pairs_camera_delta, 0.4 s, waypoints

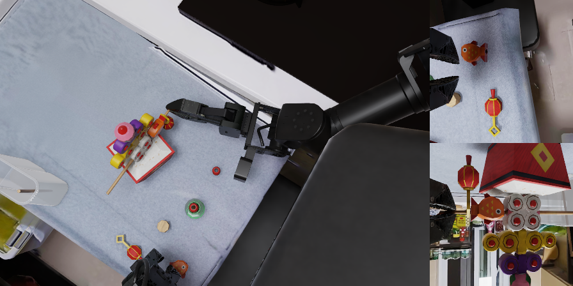R -97 -82 843, -97 -24 8, -3 -23 -97, 3. L -106 259 811, 7 5 100, -72 -69 8, 19. Camera 926, 0 -22 -97

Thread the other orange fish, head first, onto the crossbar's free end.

R: position x=+0 y=-1 z=+0 rotation rx=+0.0 ry=-0.4 rz=+0.1 grip=-3 | L: position x=+15 y=+22 z=+16 rotation rx=-2.9 ry=+3.0 rz=+0.2 grip=+1
